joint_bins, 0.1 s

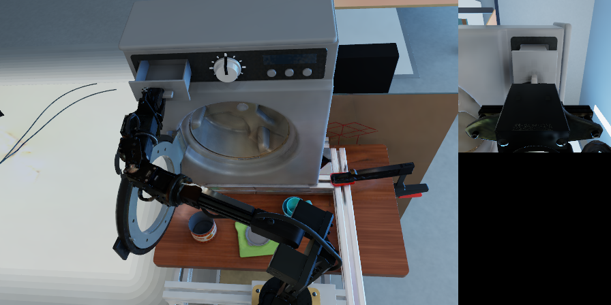R joints 68 -14 14 -93 66 2, 259 227 433, 100 2 0, 0 -1 100, 7. Camera -202 -3 918, 57 15 -81, 9 -99 -12

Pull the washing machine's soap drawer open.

128 128 128 128 128 129 0
